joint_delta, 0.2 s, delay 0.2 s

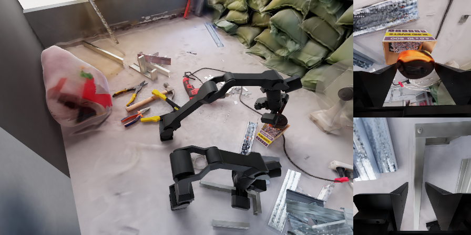R joints -1 87 53 -55 0 21, 244 -170 46, 0 0 -100, -38 -92 0, 36. L joints -4 132 125 -61 14 -139, 536 85 127, 36 -27 -89, 73 68 9, 76. Camera -39 -348 825, 11 60 -79, 98 -18 0

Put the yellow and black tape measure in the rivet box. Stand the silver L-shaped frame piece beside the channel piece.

R500500500500500500499 L498507440558499495460
